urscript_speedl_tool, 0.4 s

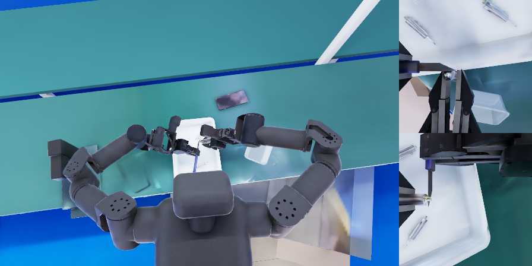R 23 1167 324, -56 82 8, 14 0 99, 13. L -27 1154 271, 73 67 -13, 67 -74 -8, 15. Camera 1298, -1 95 30, 100 1 0

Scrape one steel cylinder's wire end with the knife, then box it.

speedl(in_tool([0.000, 0.000, 0.000, 0.00, 0.00, 0.00]), a=5) # right
rq_move(255) # right
speedl(in_tool([-0.013, 0.001, 0.000, -0.01, -0.03, 0.02]), a=5) # left
rq_move(255) # left
